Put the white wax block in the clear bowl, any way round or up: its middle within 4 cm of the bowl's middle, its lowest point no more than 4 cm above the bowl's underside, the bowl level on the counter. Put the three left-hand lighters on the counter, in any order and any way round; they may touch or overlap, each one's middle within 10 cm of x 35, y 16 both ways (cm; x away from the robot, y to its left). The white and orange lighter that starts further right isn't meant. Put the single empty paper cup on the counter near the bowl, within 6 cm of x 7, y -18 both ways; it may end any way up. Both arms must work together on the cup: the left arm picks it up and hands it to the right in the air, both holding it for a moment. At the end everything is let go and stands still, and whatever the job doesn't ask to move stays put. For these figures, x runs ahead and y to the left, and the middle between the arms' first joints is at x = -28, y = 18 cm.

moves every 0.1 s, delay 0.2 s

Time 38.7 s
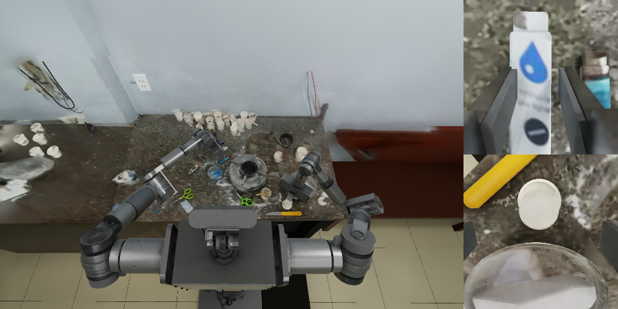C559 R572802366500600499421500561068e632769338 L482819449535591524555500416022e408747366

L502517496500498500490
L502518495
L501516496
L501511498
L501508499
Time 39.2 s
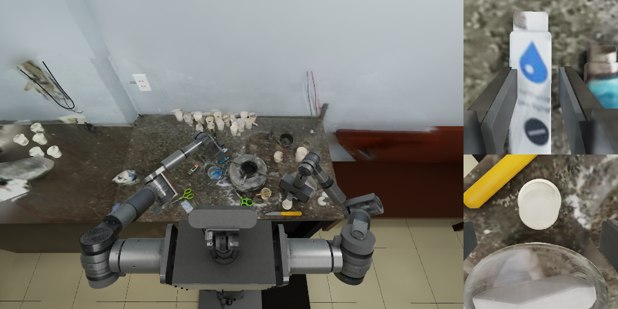C559 R572802366500600499421500561068e632769338 L482825449535590525557500418022e408749365

L501504499
hold
hold
hold
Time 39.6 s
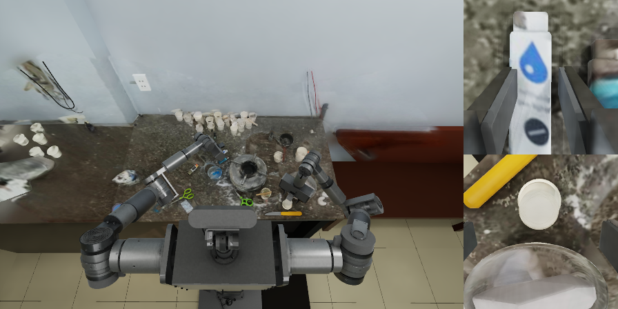C559 R572802366500600499421500561068e632769338 L482827448535591524557500418022e409750365

hold
L500500500500499500518
L500500500500499500518
L500488500500499499513
L500477500501497499500
L491465497502494498500
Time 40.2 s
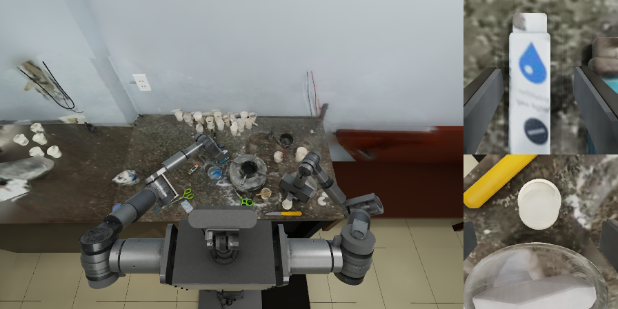C559 R572802366500600499421500561068e632769338 L483826448535590524558500418039e407751365

L483457491503493497500
L465467482503492498500
L454479474503492498500
L446494469503493498500e448537468
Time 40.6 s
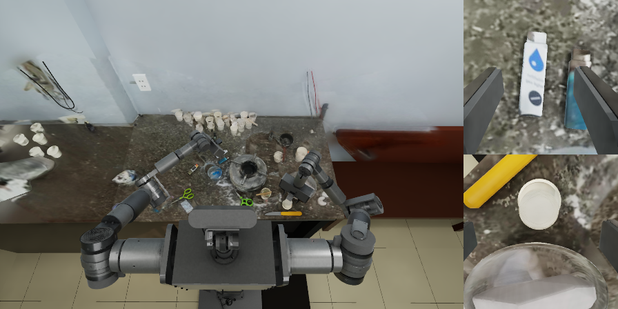C559 R572802366500600499421500561068e632769338 L476809444535588531566500425039e394756362

L447500467502494497500e453537463
L448507467501493497500
L448507468501493498500
L460508475500495499500
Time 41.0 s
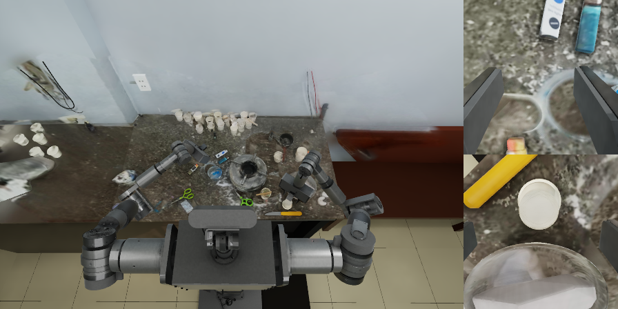C559 R572802366500600499421500561068e632769338 L454807431535585539573501432039e375768350

L470506482501496500500
L480504488
L488503492
L494501497
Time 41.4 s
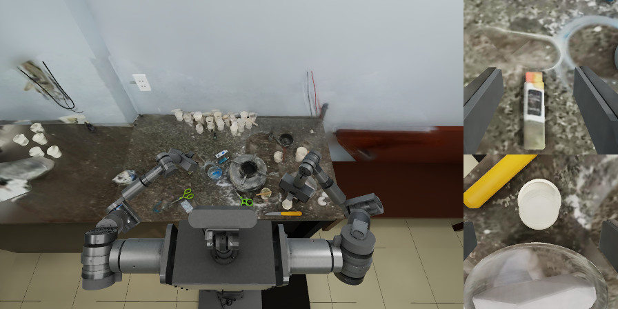C559 R572802366500600499421500561068e632769338 L441809423533585542577501437039e363773341

L498500499
hold
hold
hold
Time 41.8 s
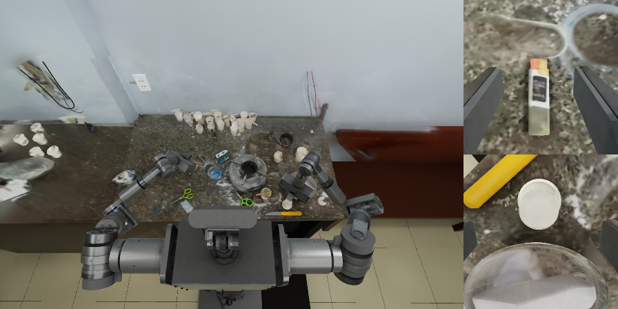C559 R572802366500600499421500561068e632769338 L440809422533585542578501437039e361774338

L500513498500499499511
L500525496500499499511
L500532495
L500535496
L500528497
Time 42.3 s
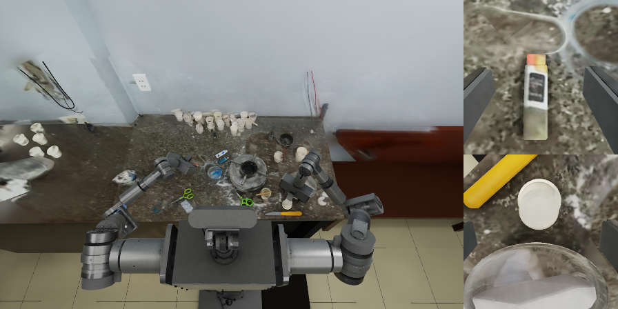C559 R572802366500600499421500561068e632769338 L440816422534584543578500438049e361776335

L499520497
L500513499
L500509499
L501504499
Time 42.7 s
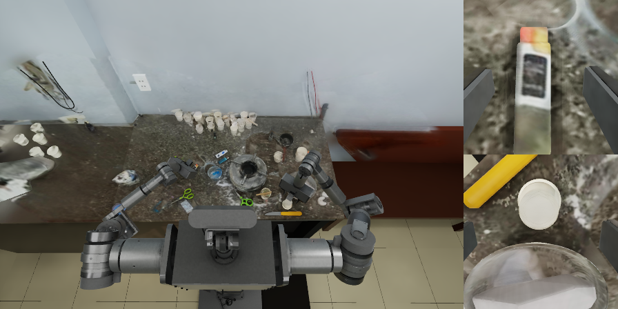C559 R572802366500600499421500561068e632769338 L439826421533584542578500438049e361779331

hold
hold
hold
L500500500500501500460
